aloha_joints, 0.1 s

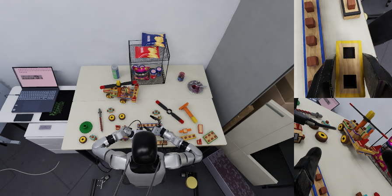R joints -23 -59 43 -26 14 -5 -2, 280 -25 147, 60 80 -7, 67 -45 60, 77. L joints -40 56 -51 -25 -25 31 -48, 197 17 40, -9 -71 -70, -99 14 -1, 31. Camera -157 8 1169, 53 -2 -85, -1 -100 2
[-0.701, 0.969, -0.898, -0.437, -0.444, 0.545, -0.831, 0.37, -0.394, -1.028, 0.757, -0.457, 0.251, -0.096, -0.033, 0.92]

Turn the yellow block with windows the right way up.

[-0.701, 0.969, -0.897, -0.436, -0.444, 0.543, -0.832, 0.00, -0.394, -1.028, 0.757, -0.457, 0.251, -0.096, -0.033, 0.93]
